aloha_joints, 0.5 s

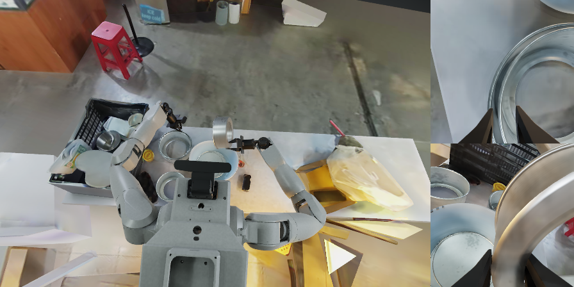R joints -17 -48 31 103 -21 11 60, 506 -97 273, 3 95 -30, 91 10 40, 30. L joints 56 34 -65 -52 2 -4 81, 693 224 125, -17 -43 -88, -97 25 7, 21. Camera -128 -48 1467, 47 2 -88, 5 -100 1
[0.984, 0.597, -1.129, -0.900, 0.040, -0.075, 1.422, 0.24, -0.299, -0.830, 0.544, 1.793, -0.371, 0.187, 1.041, 0.33]

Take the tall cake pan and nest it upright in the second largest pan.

[0.931, 0.772, -1.065, -1.183, 0.215, -0.046, 1.375, 0.40, -0.264, -0.695, 0.531, 1.733, -0.426, 0.277, 1.029, 0.00]
